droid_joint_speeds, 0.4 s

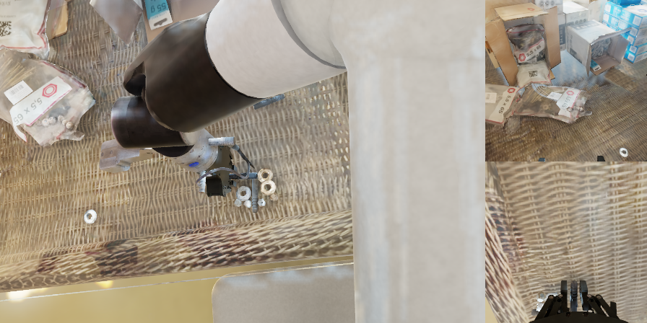R joints 110 5 -130 -100 106 50 0, 309 -1 14, 0 1 -100, 99 -12 0, 16. L joints 78 36 -83 -125 -56 30 -51, 261 436 222, 75 -32 -58, -40 -92 0, 69. Camera 113 -215 711, 29 25 -92, -7 -96 -28

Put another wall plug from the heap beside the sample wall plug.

[-0.07, 0.03, 0.06, 0.02, -0.04, 0.08, -0.04, 0.94, 0.00, 0.00, 0.00, 0.00, 0.00, 0.00, 0.00, 0.00]
